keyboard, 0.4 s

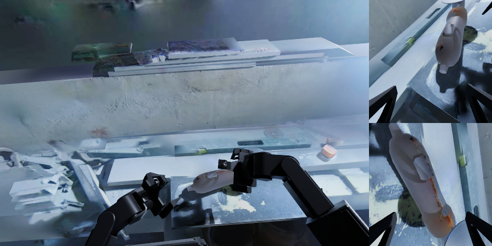R 148 634 473, -35 80 49, 14 -48 87, 92. L -75 657 428, 64 41 66, 60 27 -75, 92. Camera 782, -2 65 76, 100 4 0

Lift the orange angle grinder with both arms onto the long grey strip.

R> a2 f3 w7 k2 q9 l8 x1 L> d33 f4 w6 e9 j3 x1
